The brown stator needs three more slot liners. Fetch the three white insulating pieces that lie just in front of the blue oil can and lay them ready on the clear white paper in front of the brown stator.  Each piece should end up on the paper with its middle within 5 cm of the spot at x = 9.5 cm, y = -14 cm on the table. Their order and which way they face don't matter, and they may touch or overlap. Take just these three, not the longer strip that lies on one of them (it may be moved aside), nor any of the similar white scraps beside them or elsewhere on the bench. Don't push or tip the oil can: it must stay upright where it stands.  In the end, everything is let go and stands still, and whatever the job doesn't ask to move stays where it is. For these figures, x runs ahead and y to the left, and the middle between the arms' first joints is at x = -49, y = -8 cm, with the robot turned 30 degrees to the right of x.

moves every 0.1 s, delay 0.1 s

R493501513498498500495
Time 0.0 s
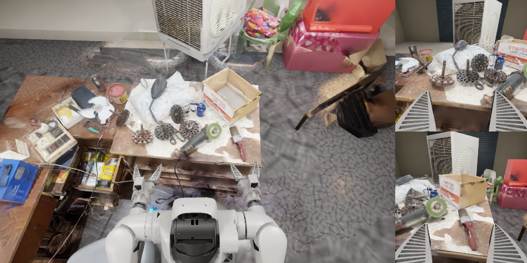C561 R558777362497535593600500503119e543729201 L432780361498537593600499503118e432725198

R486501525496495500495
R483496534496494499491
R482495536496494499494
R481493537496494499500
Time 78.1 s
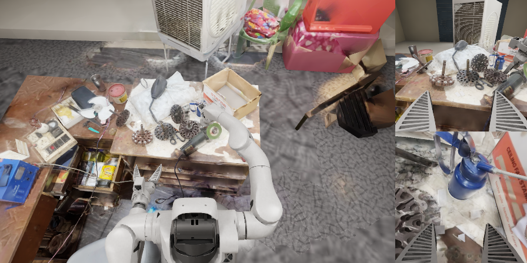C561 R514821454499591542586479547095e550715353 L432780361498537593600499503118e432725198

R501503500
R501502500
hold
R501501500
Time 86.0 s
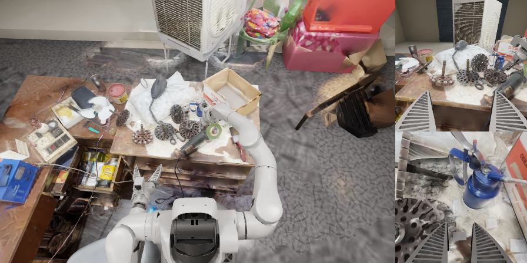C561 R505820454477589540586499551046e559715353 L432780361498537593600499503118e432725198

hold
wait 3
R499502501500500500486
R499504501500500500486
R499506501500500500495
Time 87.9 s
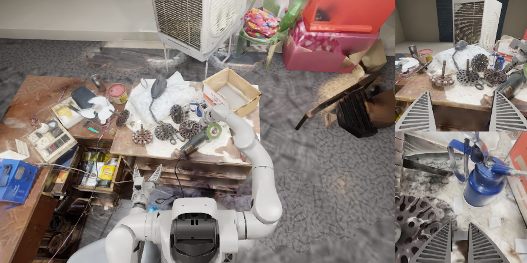C561 R505824453477589539586500550031e555718352 L432780361498537593600499503118e432725198

R502503499
R502503499
R502503498
R502503498
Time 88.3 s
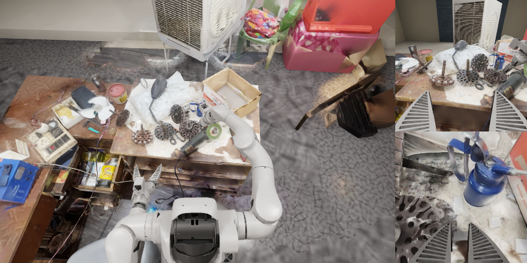C561 R505824454477589539586500550031e555718352 L432780361498537593600499503118e432725198

R501503498
R501502499
R502502499
hold
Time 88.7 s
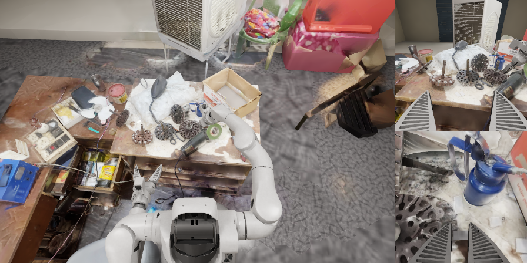C561 R505824453477589538586500550031e555718352 L432780361498537593600499503118e432725198

R501502500
hold
hold
hold
hold
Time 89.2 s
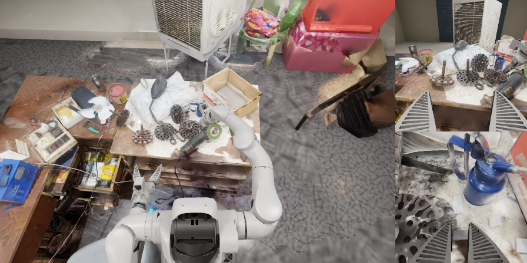C561 R505825453477590538586500550031e555719352 L432780361498537593600499503118e432725198

R500501500
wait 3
R500501500
hold
R500500500
hold
R500499500
R500498500
R500497500
R499497501
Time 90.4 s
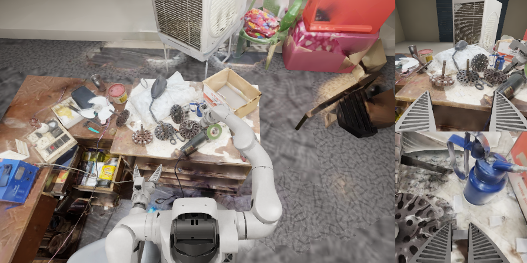C561 R505825453478590538586500551031e555719352 L432780361498537593600499503118e432725198

R499497501
R499498501500500500486
R499498501500500500486
R499498502500500500494
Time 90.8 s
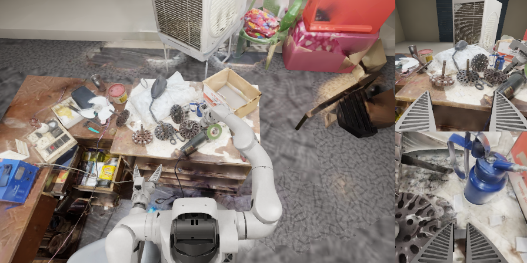C561 R505825453478590538586500551022e554718352 L432780361498537593600499503118e432725198

R500498502
R500497501
R500496500
R500488501500500501506
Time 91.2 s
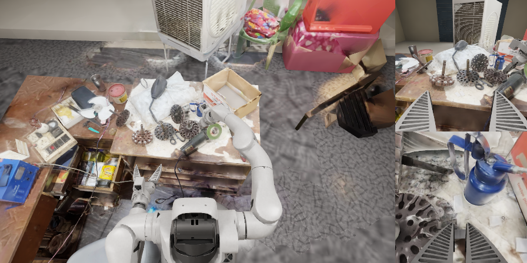C561 R505825453478590538586500551021e554718352 L432780361498537593600499503118e432725198

R499480501
R499483503
R498491503
R498496502
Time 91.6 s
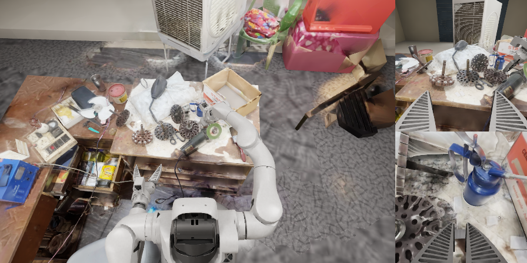C561 R506821453478590538586500551021e557715353 L432780361498537593600499503118e432725198

R498496502
R497496502
R497496502
R497497501
R498498501
hold
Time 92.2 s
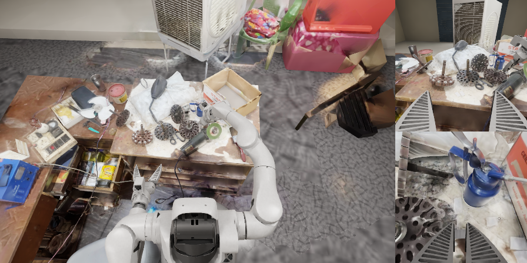C561 R505820453477590538586500551021e557715353 L432780361498537593600499503118e432725198

hold
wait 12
R499487498501500499500
R498474496501499499500
R497461489
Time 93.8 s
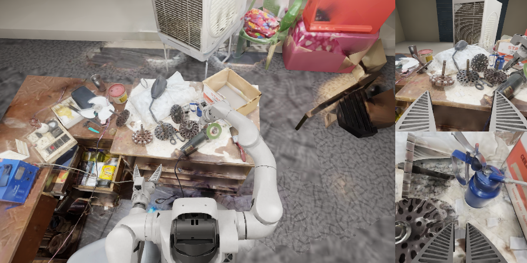C561 R504816452478590538586500551021e559712354 L432780361498537593600499503118e432725198

R496453484
R493462479
R490474477500501499500e518489498
R488482476e512496498
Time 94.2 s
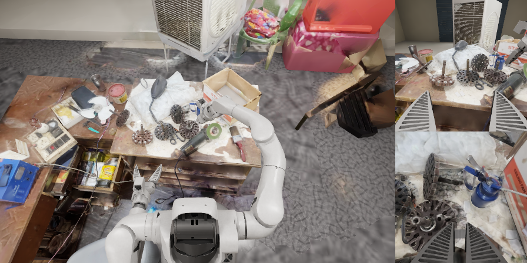C561 R501801445478590538586499551021e568702354 L432780361498537593600499503118e432725198

R486495472498500499500
R482502470498499499500
R479500474499499499500
R475502478
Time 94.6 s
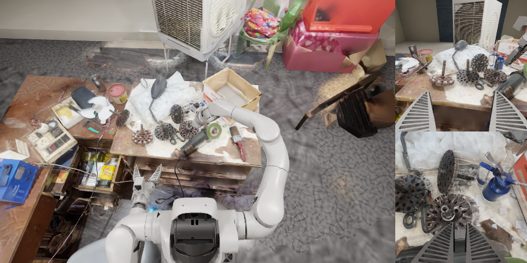C561 R494798434479591536586499551021e570701354 L432780361498537593600499503118e432725198

R472505479499499500500
R471508478e487514502
R469511481e484518501
R468516480
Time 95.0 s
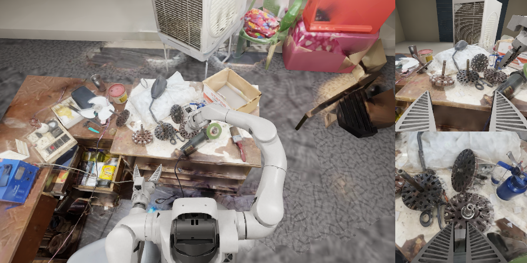C561 R483799426479591536586499552021e566703354 L432780361498537593600499503118e432725198

R468514482
R468512486
R466513487
R466513487
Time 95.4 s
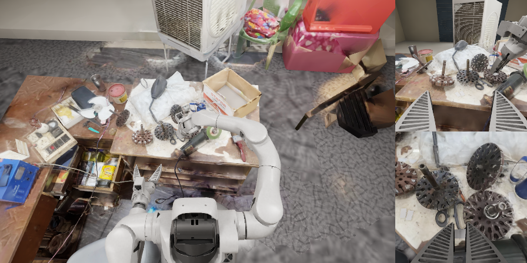C561 R471804420479591535585499552021e559707355 L432780361498537593600499503118e432725198

R467514485
R468514483
R469514483
R469516484
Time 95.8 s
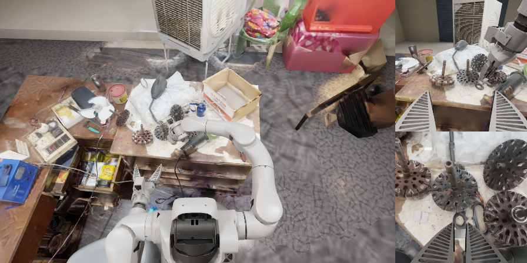C561 R458808414479591535585499552021e548712354 L432780361498537593600499503118e432725198

R469519485
R471520485
R476525490
R478529495
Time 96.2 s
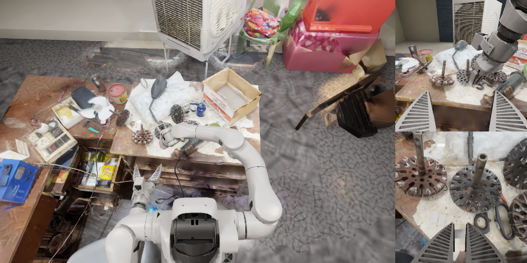C561 R446814409479591535585500552021e538717351 L432780361498537593600499503118e432725198

R483525497
R488520497
R495514498
R498510498
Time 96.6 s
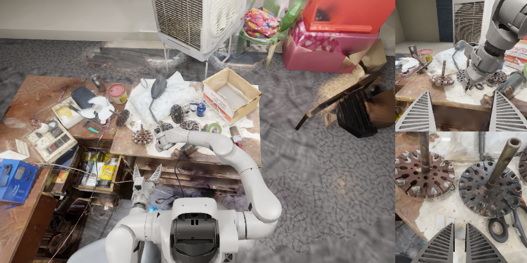C561 R440822409478591535586500552021e530721347 L432780361498537593600499503118e432725198

R500507499501500499514
R501505499501500499514
R502503500500500499509
R502503500
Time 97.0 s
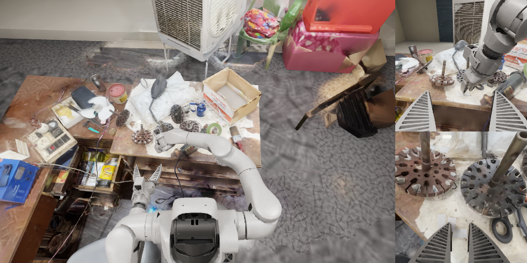C561 R439824408479591535586500552033e528722346 L432780361498537593600499503118e432725198

R502503500
R501503499
R501502499
R502496499500500500511
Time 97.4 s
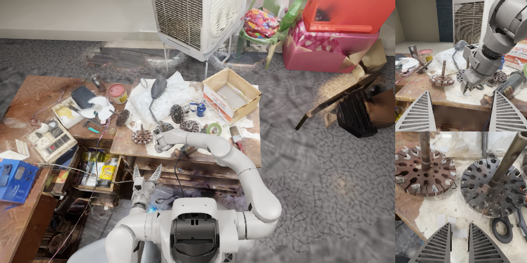C561 R439824408479591535586500552034e528722346 L432780361498537593600499503118e432725198

R502491499500500500511
R507477496501500501513
R513466492501500501509
R510476497
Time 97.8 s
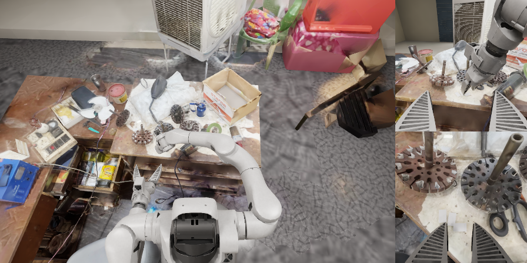C561 R442820405479591535585499553049e532721348 L432780361498537593600499503118e432725198

R503489504
R499496503
R499496502
R499496501
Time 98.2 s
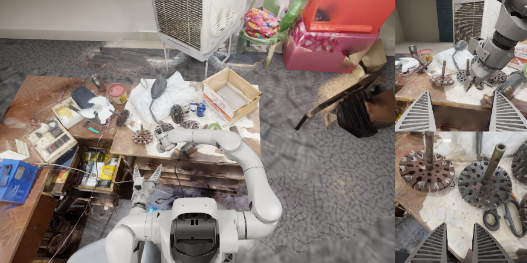C561 R444816405479591535585499553051e537718350 L432780361498537593600499503118e432725198

R498496501
R498497501
hold
hold
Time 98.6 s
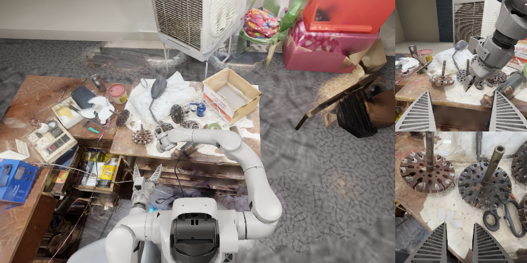C561 R443815405479591535585499552051e537718351 L432780361498537593600499503118e432725198

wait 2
R500489496500501500511
R501478491500501500511
R501465487500500500516
R502458485500500500512e512468510
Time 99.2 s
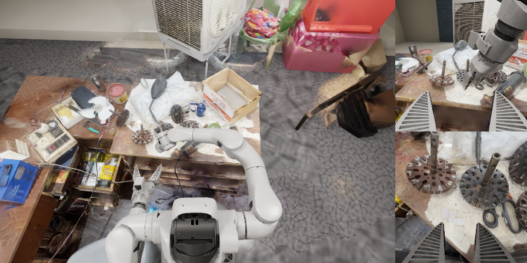C561 R443809402479591535586500551063e538715352 L432780361498537593600499503118e432725198

R502473492500500500506e508476507
R503489502
R502500501
hold
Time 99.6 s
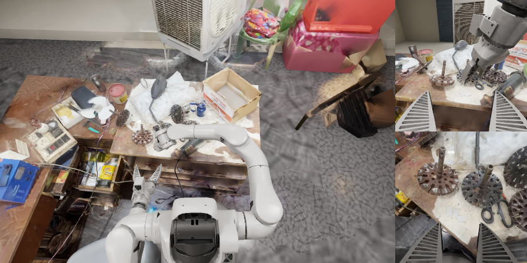C561 R443800400479591535586500551071e541708354 L432780361498537593600499503118e432725198

R501501499
hold
hold
hold
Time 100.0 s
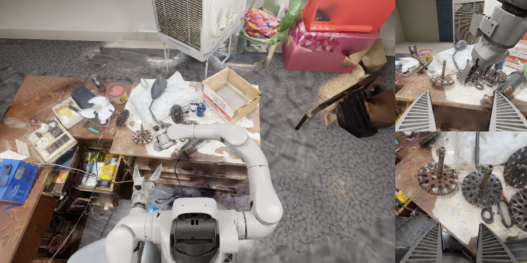C561 R443800400479591535586500551071e541708354 L432780361498537593600499503118e432725198

hold
hold
hold
hold
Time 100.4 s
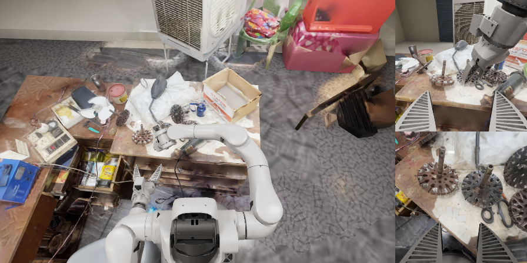C561 R443800400479591535586500551071e541708354 L432780361498537593600499503118e432725198

hold
hold
hold
hold
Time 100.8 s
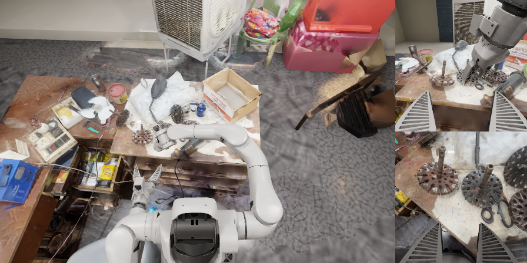C561 R444800400479591535586500551071e541708354 L432780361498537593600499503118e432725198

done
